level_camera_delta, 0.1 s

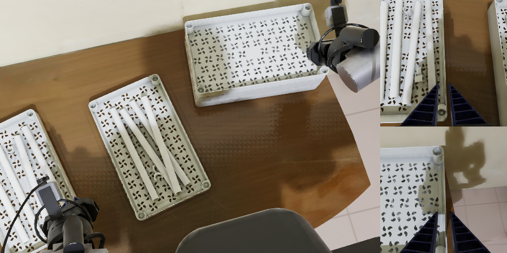R 329 1002 458, -9 83 54, 99 0 16, 23. L -284 1033 77, -28 81 52, 89 0 46, 20. Camera 1095, 0 97 25, 100 0 0

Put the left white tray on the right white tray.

R500495500500500500501 L500500500500500500499
